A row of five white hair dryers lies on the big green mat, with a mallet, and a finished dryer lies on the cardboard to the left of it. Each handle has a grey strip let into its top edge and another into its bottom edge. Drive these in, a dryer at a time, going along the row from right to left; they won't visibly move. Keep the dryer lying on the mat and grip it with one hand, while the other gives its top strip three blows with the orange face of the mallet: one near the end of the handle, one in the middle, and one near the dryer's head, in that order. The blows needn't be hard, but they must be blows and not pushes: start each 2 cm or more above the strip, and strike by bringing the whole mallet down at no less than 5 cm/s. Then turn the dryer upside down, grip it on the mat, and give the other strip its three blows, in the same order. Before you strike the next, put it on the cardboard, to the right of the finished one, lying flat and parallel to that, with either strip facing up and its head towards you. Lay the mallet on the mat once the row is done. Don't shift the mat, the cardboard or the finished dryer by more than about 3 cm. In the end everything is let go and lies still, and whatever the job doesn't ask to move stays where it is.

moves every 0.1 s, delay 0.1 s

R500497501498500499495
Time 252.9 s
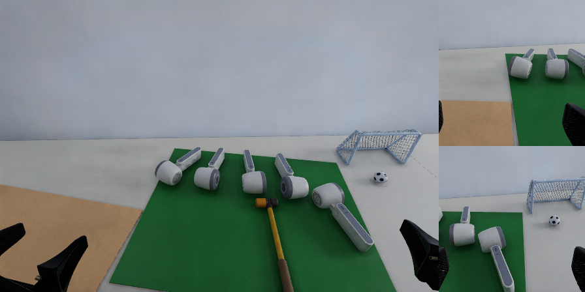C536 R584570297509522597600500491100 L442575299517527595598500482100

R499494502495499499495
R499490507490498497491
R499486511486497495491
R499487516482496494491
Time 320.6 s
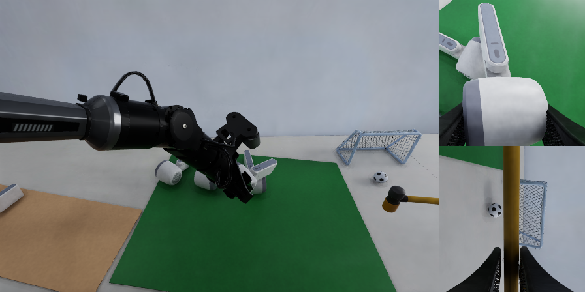C536 R617578319496541591499409541012 L513585337550580534547508412056

R478499521500491499490 L473503484497523502500
R473499527500489499490 L476503485497521502500
R474499528500490498490 L480503486496518501500
R473501527500490498490 L482505486496516501500
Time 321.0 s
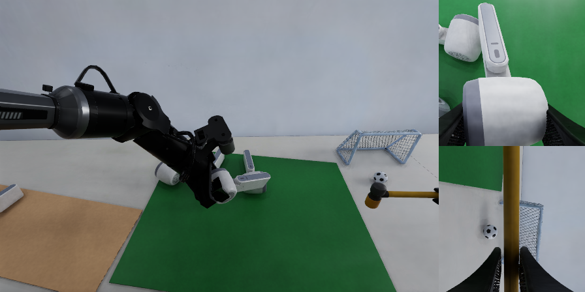C536 R606578327482541590493409540012 L503586333553583518522507403056

R471502527500490499490 L483507487496516501500
R469504527499489499490 L482509487496516501500
R478503521499492499490 L488508489496512500500
R477504519499493499490 L491512490496510500500
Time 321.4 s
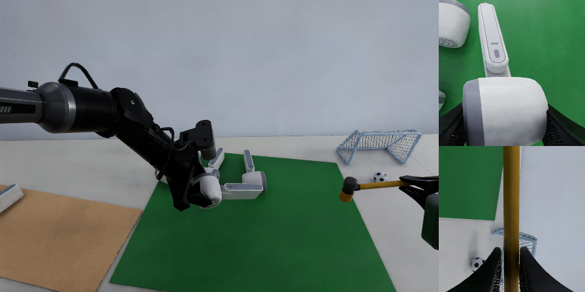C536 R596579334472541587488409539012 L497588331553584510508507401056

R473504519499492500490 L492516490496509499500
R467505521499490500490 L491520489495509499500
R475504516500493499490 L494517491495507499500
R474504515500493499490 L498517492495505499500
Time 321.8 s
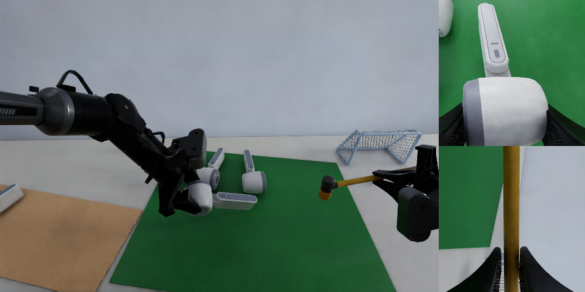C536 R585580339463542583484409539012 L493593330553585504499505400056

R470505515499492499490 L501517493496503498500
R464506516499491499490 L502519493496502498500
R472504513499493500490 L503515495497501498500
R472505511499493500490 L503515498498500498500
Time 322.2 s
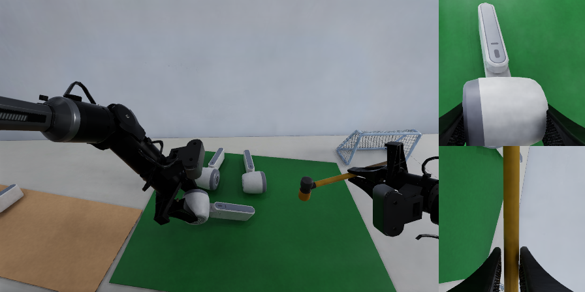C536 R574582342454543578480410538012 L492597328553585500495503400056

R468505510499493500490 L503515499498499498500
R462506511499491500490 L503517498497499498500
R471505509499493499490 L503516497497499498500
R474505507499494499490 L503516496497499499500
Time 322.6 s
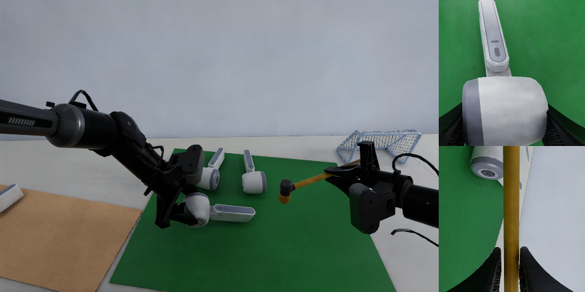C536 R562583344446543573477410537012 L492601329553585502496505400056

R475505506499495499490 L503516495497500499500
R476505506499495499490 L504515495496500499500
R478505506500495499490 L504514494496500499500
R483504505500496499490 L504512493496500498500
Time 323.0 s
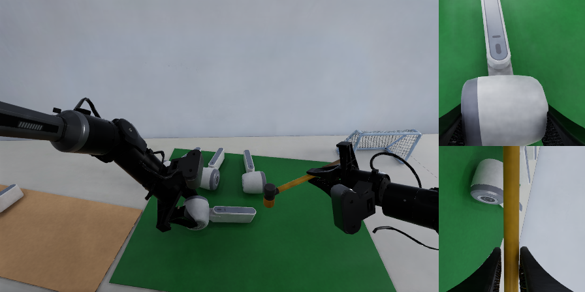C536 R554585344442544568475410537012 L492604330553585502497505400055

R488503505 L504510493497500498500
R490502505500498499490 L504509493497500499500
R491502505 L503508494497500499500
R491502505500499499490 L503508494496500499500
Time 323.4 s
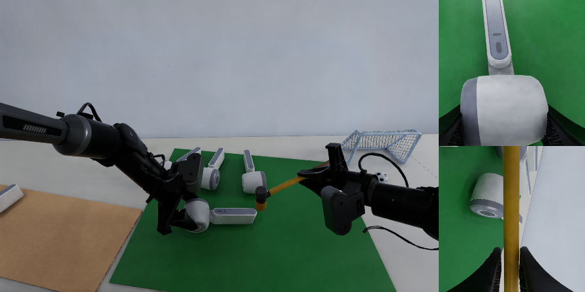C536 R550586344440545566474411537012 L492606330553585503497505400055

R492502505500499499490 L504509494496500499500
R492503505500498500490 L504509494496500499500
R493502505 L504508494497500498500
R495501504 L504506494497500498506
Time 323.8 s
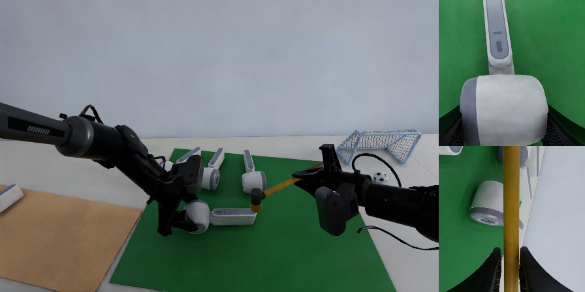C536 R548587344439545565473411537012 L492607330553585502497504400054

R497499505 L504505494497500498500
R499499505 L503504494497500499500
R499499505 L503504494497500499500
R499498505 L503503495497500499500
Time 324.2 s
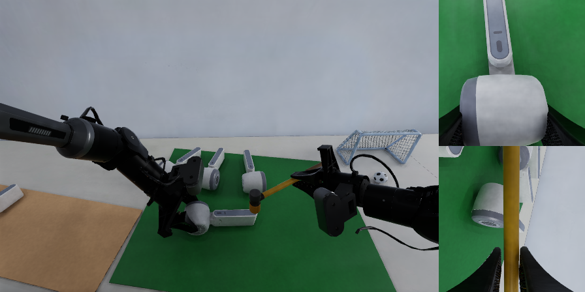C536 R547588344439546564473411537012 L492608329553585502497504400054

R499498505 L502502496
R499498504 L502501496
R500500502 L502501497
R500500501 L501501497
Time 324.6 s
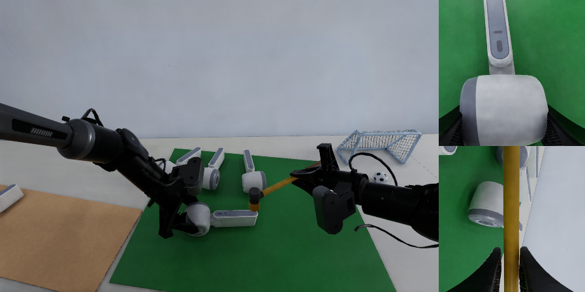C536 R547587345439545565473411536012 L492608329554584501498503400054

L501501497
L501501497
L501501497
L501501498
L500501498
L500501498
L501500498
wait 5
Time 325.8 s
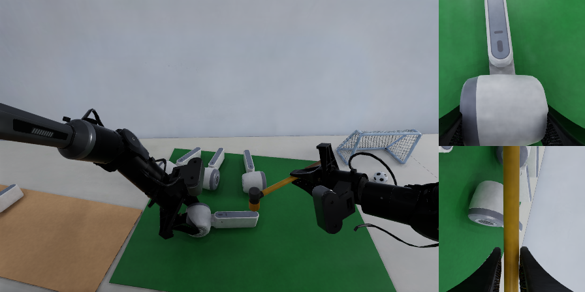C536 R547587345439545565473411536012 L492608329554584500497502400054

hold
L499500500500500500525
L499500500500500500525
L499500502501500500515
L498499506
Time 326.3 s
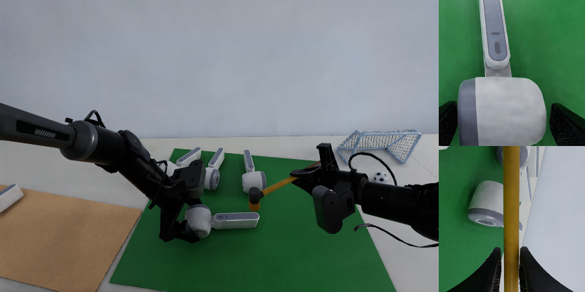C536 R547587345439545565473411536012 L493608327554584498496500400078

L497499506
L498499506
L498499506
L499499505502497500500
L500499504501496500500
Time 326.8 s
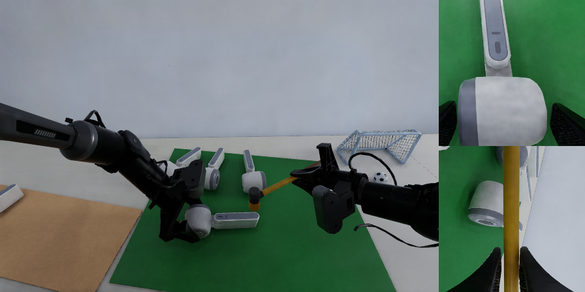C536 R547587345439545565473411536012 L493609327554584499496501400078

L502499503501492499500
L503497501500489498500
L504497501500489498500
L505496501499491498500
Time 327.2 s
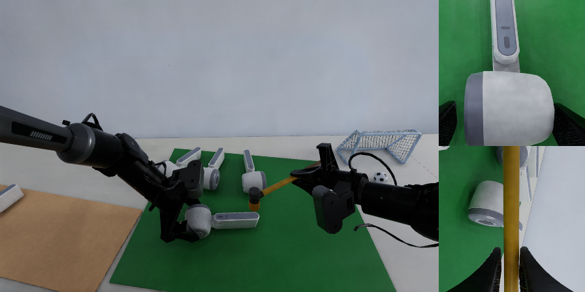C536 R547587345439545565473411536012 L492609328554584504504502400078

L505496500499494498500
L504496500499496498500
L503497499
L503497499
